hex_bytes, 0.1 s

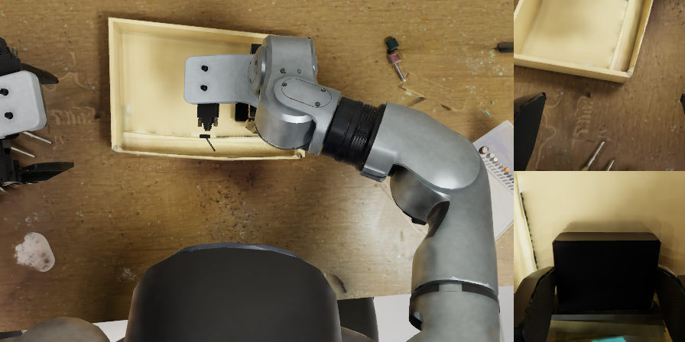R 19 827 150, -14 99 1, 6 0 100, 56. L -183 713 103, 63 77 11, 19 -1 -98, 81. Camera 844, 2 100 8, 100 -2 0

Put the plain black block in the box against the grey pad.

7F280180B8177F881F1AF800800800800800800002
